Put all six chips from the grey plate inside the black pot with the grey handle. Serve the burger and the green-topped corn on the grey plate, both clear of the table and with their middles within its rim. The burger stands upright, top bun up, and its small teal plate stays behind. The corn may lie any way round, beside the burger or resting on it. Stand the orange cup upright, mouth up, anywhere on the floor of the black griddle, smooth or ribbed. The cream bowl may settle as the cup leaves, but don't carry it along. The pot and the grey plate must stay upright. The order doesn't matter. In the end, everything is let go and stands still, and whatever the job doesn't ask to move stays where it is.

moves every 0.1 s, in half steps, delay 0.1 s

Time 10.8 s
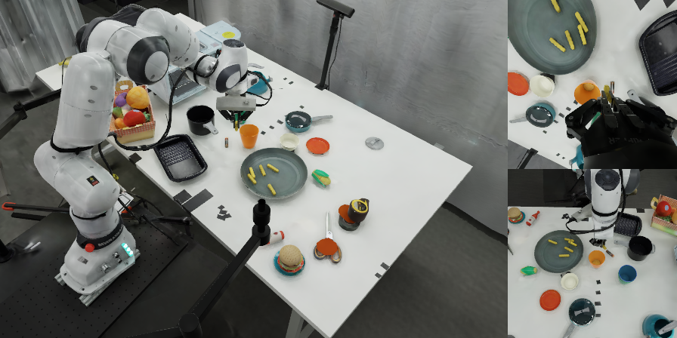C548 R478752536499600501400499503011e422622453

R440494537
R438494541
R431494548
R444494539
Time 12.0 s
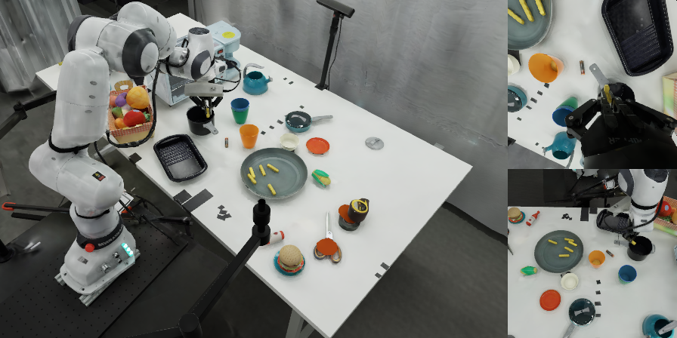C548 R450752554499600502400499503011e414624460

R465550541
R477560533
R485568530
R486566529
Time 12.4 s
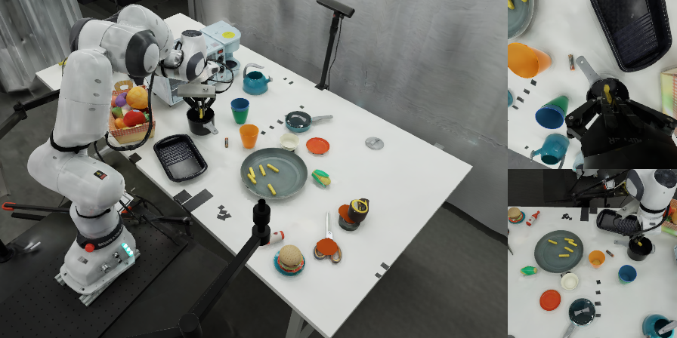C548 R444758559499600501400499503011e413627464

R490554527
R494544523
R499536520
R503532515
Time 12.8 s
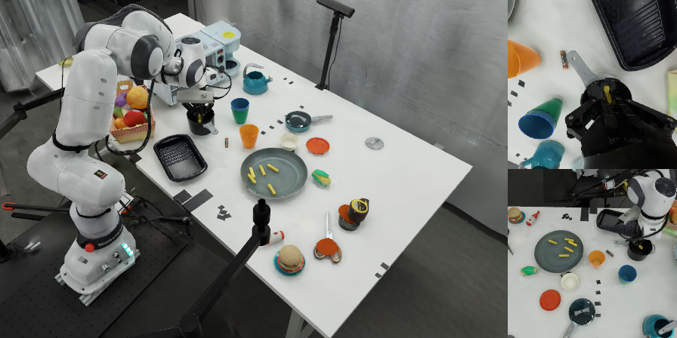C548 R442765561499600500400499503011e414632468

R505530514
R504530512
R504528512
R504528512
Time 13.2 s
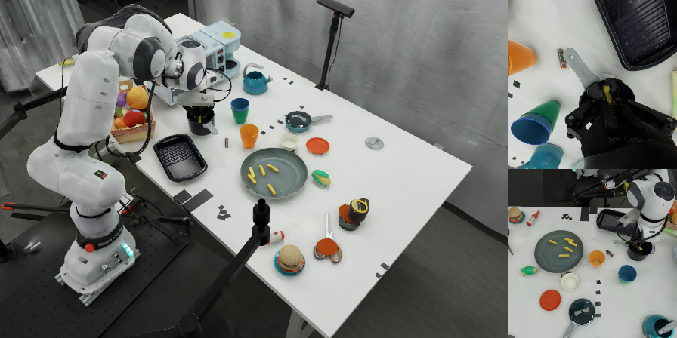C548 R441769561498600501400498503011e415634469

R504526512
R504520512
R502514510
R504510509
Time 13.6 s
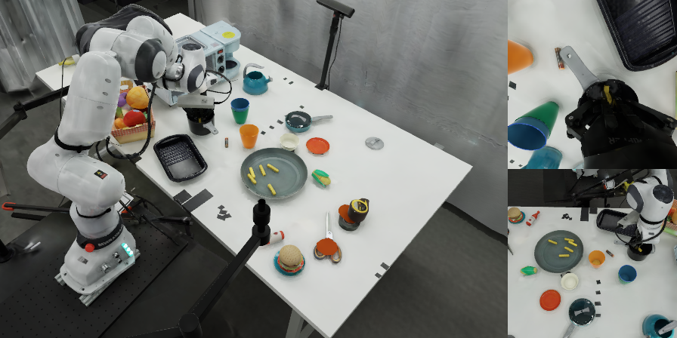C548 R441771561498600501400498503011e415635470

R504508509
R504508509
R504508509
R503508508
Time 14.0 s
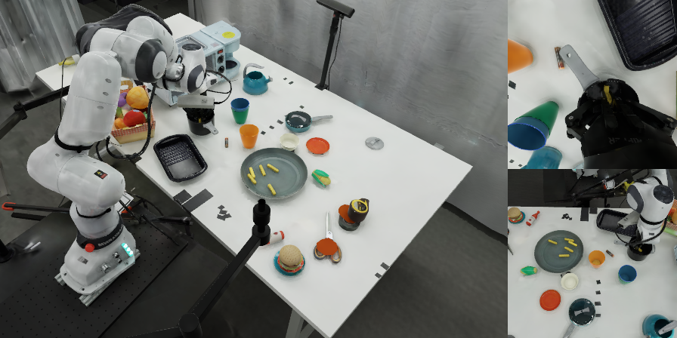C548 R441772562499600501400499503011e415636471

R503506505
R504504502
hold
hold
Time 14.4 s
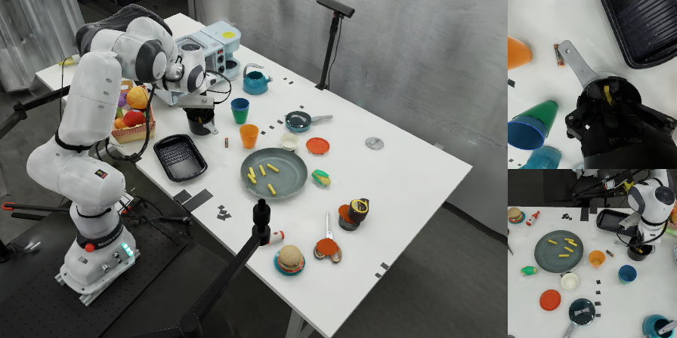C548 R442773563500600500400500502011e415637471

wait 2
R498498497
R498498497
R498498497
R498498497
R498498497
R498498497
R498498497498500501514
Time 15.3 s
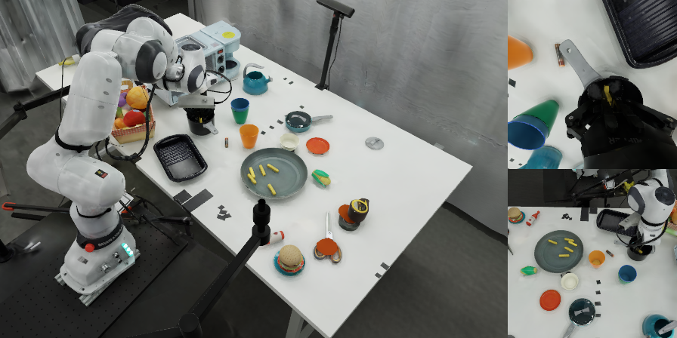C548 R442773563500600501400500503011e415637472

R498498497498500501511
R499498498498500501511
hold
hold
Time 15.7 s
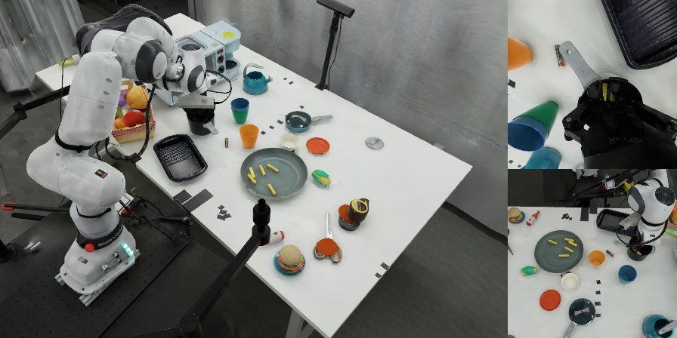C548 R442773562500600500400500503022e415637472

hold
hold
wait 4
R502462496
R504426492
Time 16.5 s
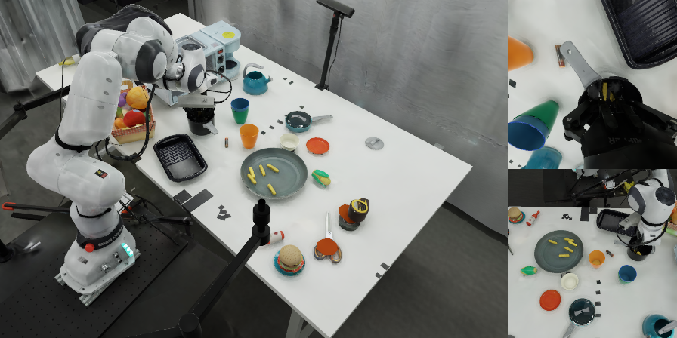C548 R442772563500600499400500503022e415636471

R525398463501492502500
R545384435501486504500
R556412409499482506500
R559444395500480507500
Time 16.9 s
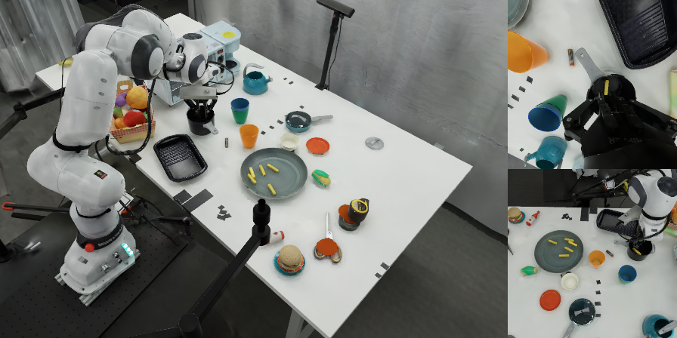C548 R448758559500600499400500499022e415630465

R550474394500480507500
R529492419500484507500
R526498426501484509500
R528498429503482508500
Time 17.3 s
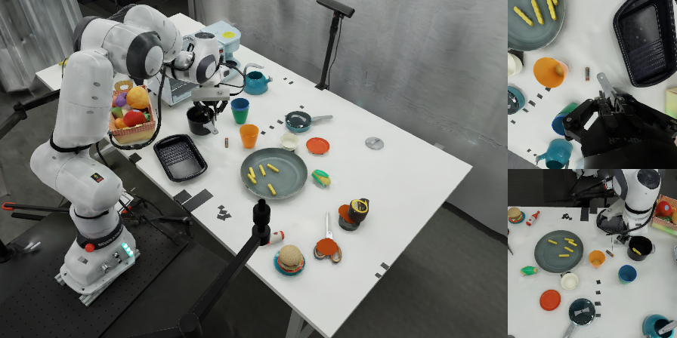C548 R457755546498600497400498493022e418624458

R538496422505480507500
R531496437505484507500
R535494434506484505500
R535494434506484505500
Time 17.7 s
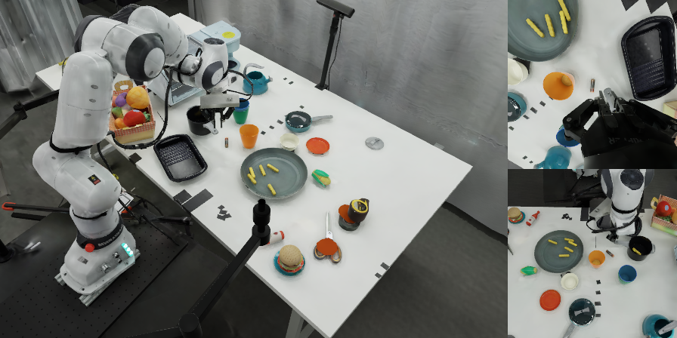C548 R463755536496600495401495486022e420622454

R542494427506482505500
R532494441508486504500
R535494439508486504500
R537494438508484504500
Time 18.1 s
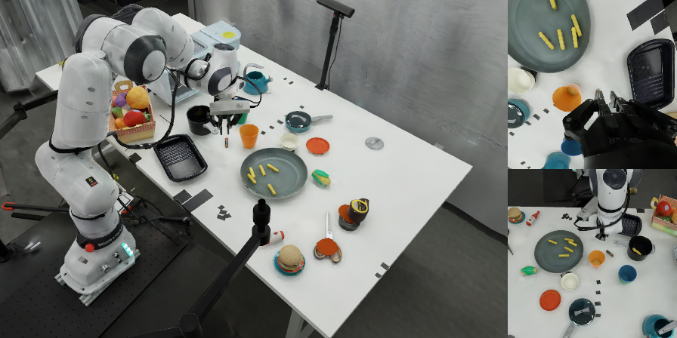C548 R470755526494600494402493481022e422620449

R544494430508482504500
R534496444508484504500
R536496440508484504500
R538496439508484504500
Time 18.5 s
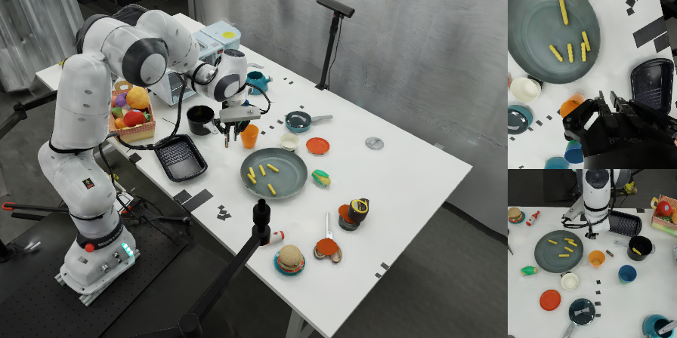C548 R477755517493600494404491474022e424618446

R544496430505482504500
R534494444507486503500
R536496440505486504500
R537500435505484504500
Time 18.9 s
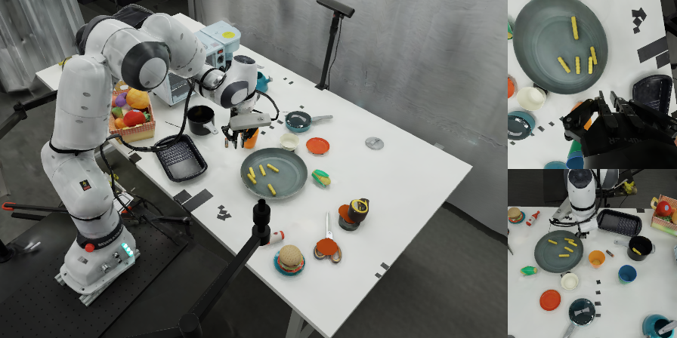C548 R484756508491599493406490469022e427618442

R543502426505482504500
R535502439505484504500
R537510438505484504500
R539520436503484505500
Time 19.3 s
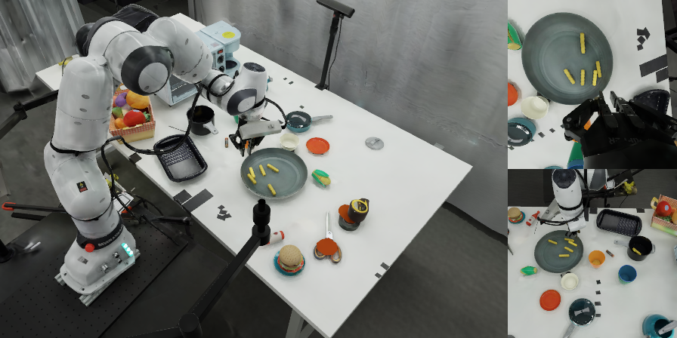C548 R490756500490599493408488464022e429618439

R544530430503482505500
R535528446502486503500
R529550458502484503500
R520562473502484503500
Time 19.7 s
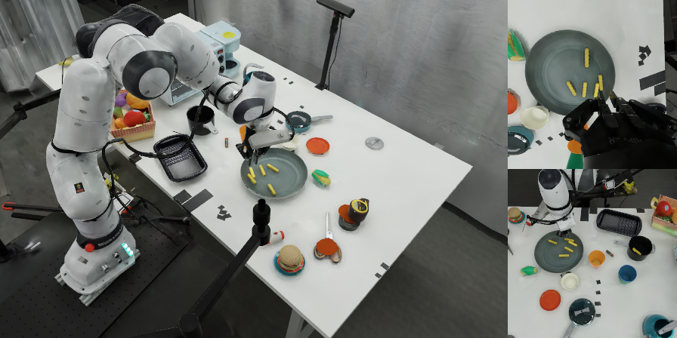C548 R495759490488599492410486459022e432619437

R520572483504484502500
R525568490504486499500
R524562493506488498500
R521552495505490497500
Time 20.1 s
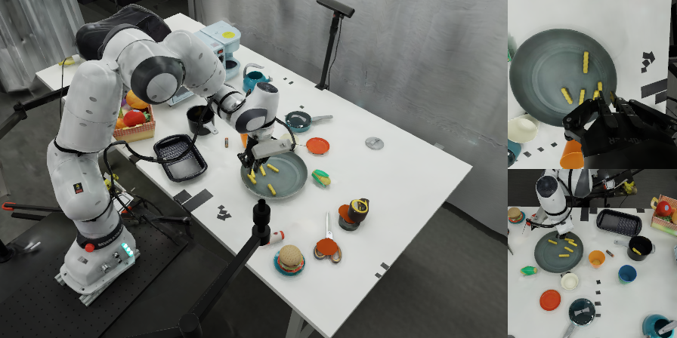C548 R495768487486599491413483454022e436622438

R518542497505492497500
R514536500504494495500
R516528501504494495500
R517522500504494495500
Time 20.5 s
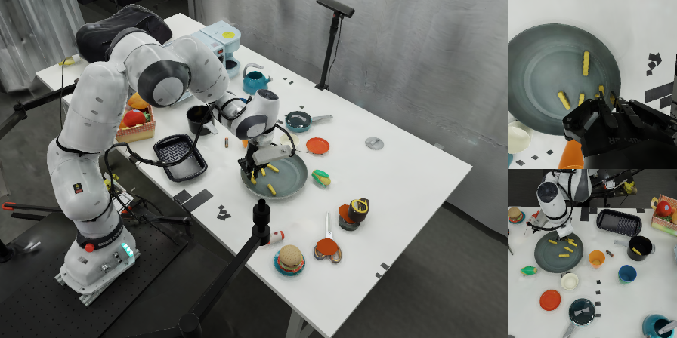C548 R495772486485599491413483453022e438625439

R518516502504494495500
R518512502504496495500
R518510502504496495500
R517516503504496495500
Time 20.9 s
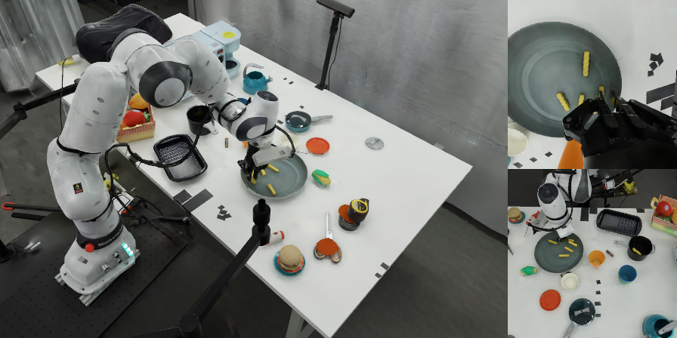C548 R495773486486599491413483453022e439625439

R513522501505496497500
R507526500
R504526499
R504518499
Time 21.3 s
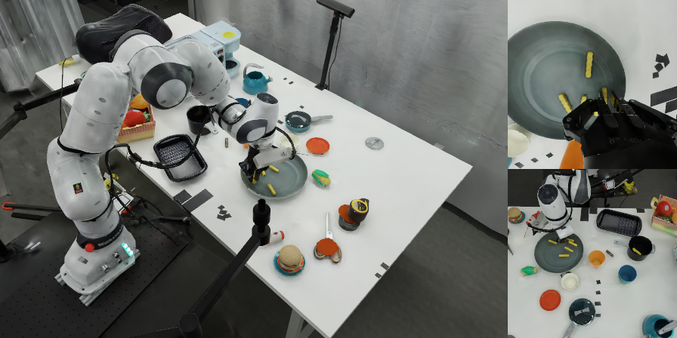C548 R496775486487599492414485452022e439626440

R504510499
R506504501
R506502501
R506502501
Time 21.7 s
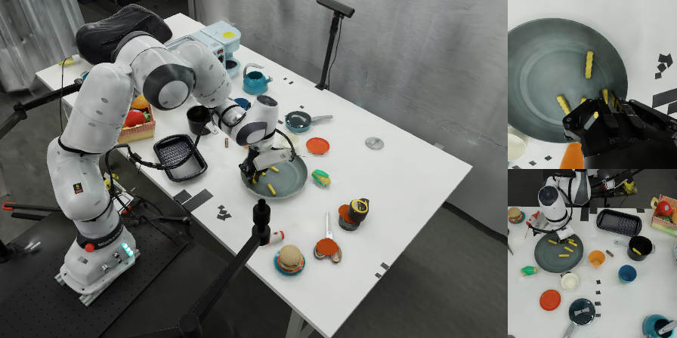C548 R496777486487599492414485452022e440627440

R506502501
R504502499
hold
hold
hold
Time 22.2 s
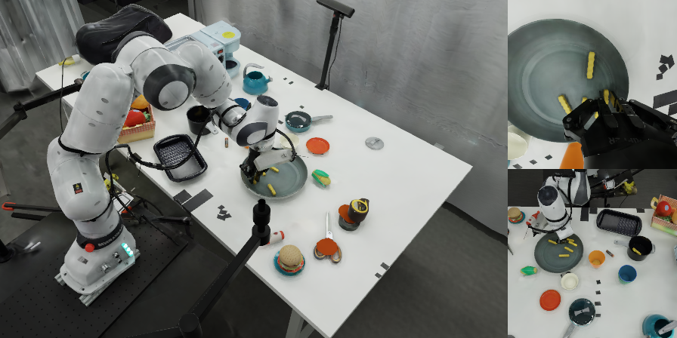C548 R497777486488599493414486451022e440627440

hold
hold
hold
R498500501500500500478
R498500501500500500478
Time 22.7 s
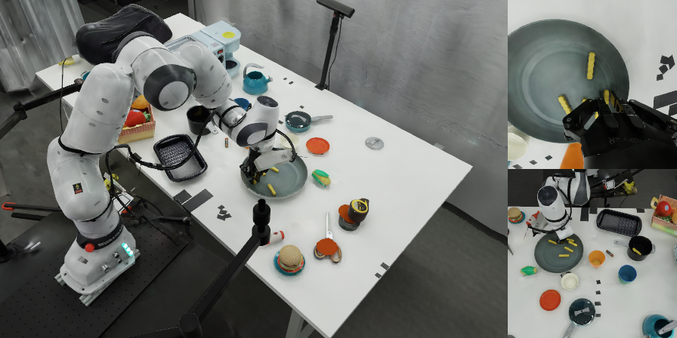C548 R497777486488599493414486451019e441627440

R498500501500500500481
R498500501500500500490
R498500501500500500490
R498500501500500500490
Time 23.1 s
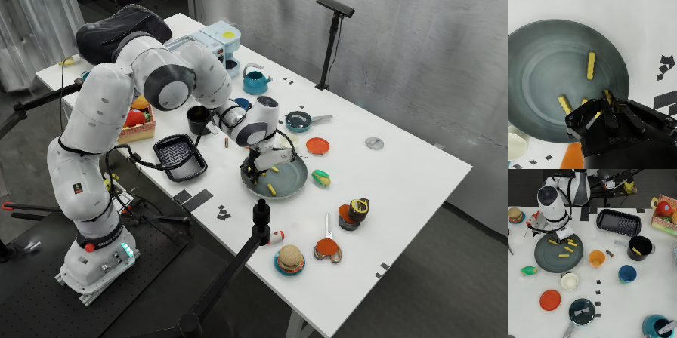C548 R497777486488599493414486451010e440626439

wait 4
R496462505
R495424506
R481386525
R463356538500500497490
R445368551
R430394556
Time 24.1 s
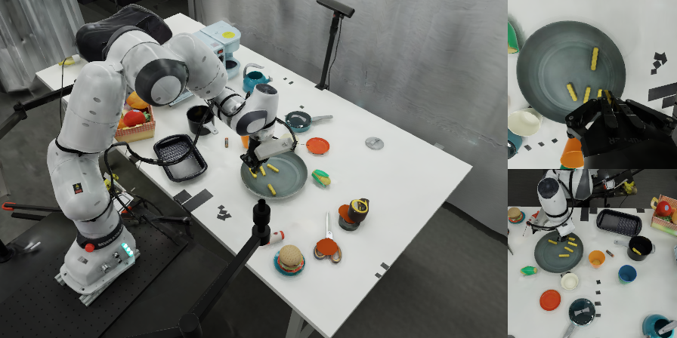C548 R497765491490599494415489449010e436622438

R420422556497506500490
R435454536498508501490
R436470537498508501490
R438478541498508501490
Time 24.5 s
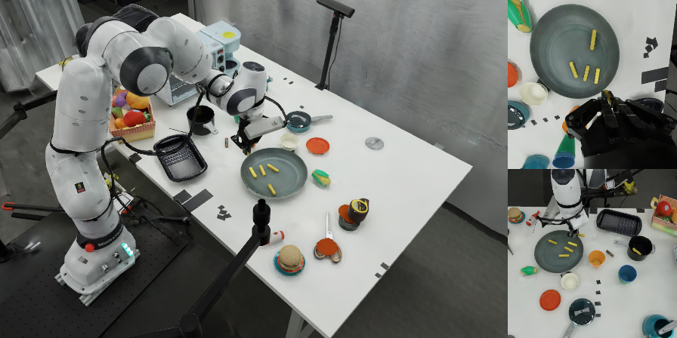C548 R489755502492600496416491447010e428617438

R432478553498508501490
R442480543497508500490
R444480549499508498490
R445482553499508498490
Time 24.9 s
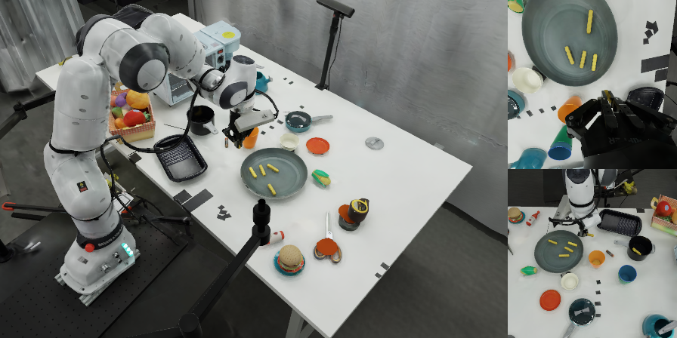C548 R481754510492600496415491447010e426617440

R443482562499508498490
R455484551499508498490
R456488555498508497490
R455492558498508497490
